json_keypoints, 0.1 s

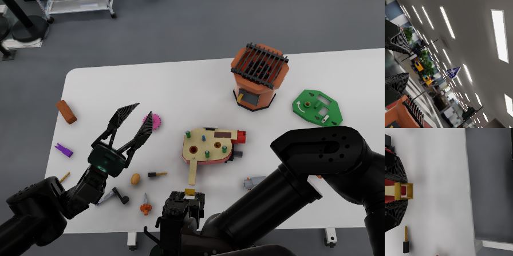R 322 80 58, 50 -2 -87, 5 100 0, 28. L 470 173 275, 77 -59 25, -39 -74 -55, 33. Camera 155 -3 854, 42 9 -90, 3 -100 -9
{"right": {"points": [261.8, 82.5, 162.2, 320.3, 56.1, 58.1, 322.8, 103.6, 58.3]}, "left": {"points": [378.4, 243.5, 244.9, 460.3, 153.3, 260.9, 480.5, 192.3, 290.0]}}

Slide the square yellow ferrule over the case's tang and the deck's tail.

{"right": {"points": [265.9, 80.5, 154.8, 323.5, 67.0, 49.9, 324.8, 87.0, 50.0]}, "left": {"points": [378.4, 243.5, 244.7, 460.2, 153.3, 260.7, 480.6, 192.4, 289.9]}}
